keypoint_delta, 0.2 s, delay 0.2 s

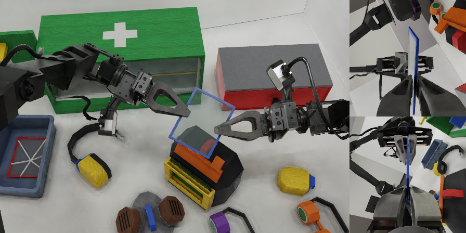R 84 594 364, -99 10 -7, 6 90 43, 3. L 18 581 398, 88 22 -42, 1 88 48, 3. Camera 826, 0 83 55, 100 0 0

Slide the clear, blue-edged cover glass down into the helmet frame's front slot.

R503500501498482491500517507 L500500500499498498500506502
